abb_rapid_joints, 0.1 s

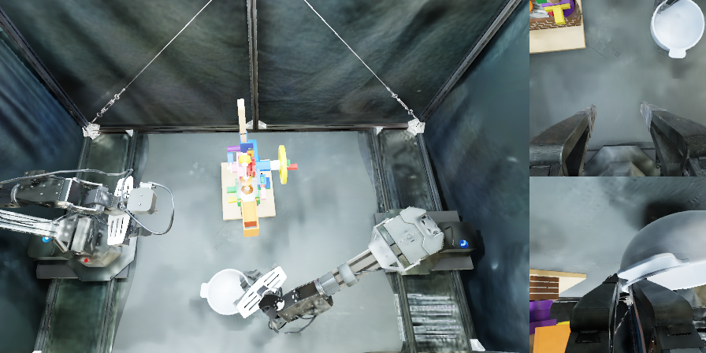R joints 26 28 2 -47 55 -76, -104 35 68, 44 46 -77, -66 75 7, 4. L joints -2 -45 36 1 69 -2, 0 246 259, 0 -51 -86, -100 1 -1, 44. Camera -251 -6 1043, 43 -2 -90, -2 -100 2
T_ROB_R: MoveAbsJ [25.9,27.7,2.2,-47.2,54.9,-76.0], vmax, fine, tool0;
T_ROB_R: g_MoveTo 3.7;
T_ROB_L: MoveAbsJ [-2.0,-45.4,35.7,1.4,69.4,-2.1], vmax, fine, tool0;
T_ROB_L: g_MoveTo 43.8;

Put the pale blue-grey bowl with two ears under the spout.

T_ROB_R: MoveAbsJ [26.0,24.3,0.3,-44.8,57.5,-79.4], vmax, fine, tool0;
T_ROB_R: g_MoveTo 0.0;
T_ROB_L: g_MoveTo 44.9;
